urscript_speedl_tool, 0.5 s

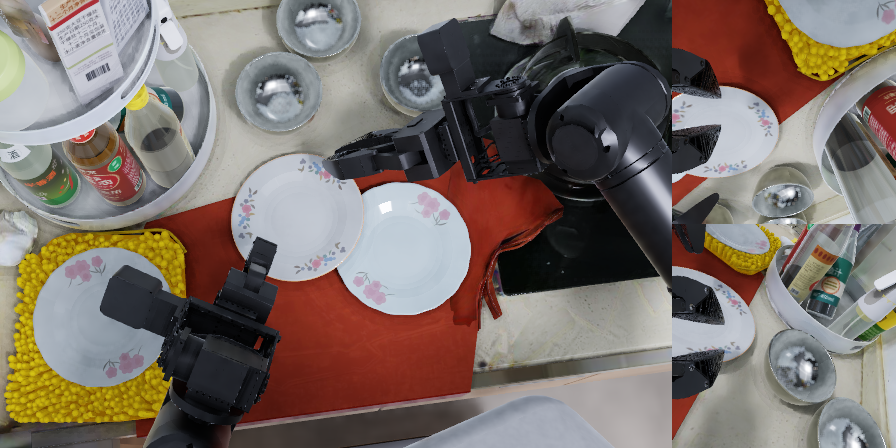R 1 973 356, -76 64 11, 54 54 65, 25. L -94 977 229, 5 79 61, 40 -58 71, 26. Camera 1044, 0 96 27, 100 0 0

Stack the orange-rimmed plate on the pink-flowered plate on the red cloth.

speedl(in_tool([-0.011, 0.028, 0.016, -0.02, 0.00, -0.01]), a=5) # right
rq_move(183) # right
speedl(in_tool([-0.007, -0.024, 0.018, 0.00, 0.00, 0.01]), a=5) # left
rq_move(183) # left
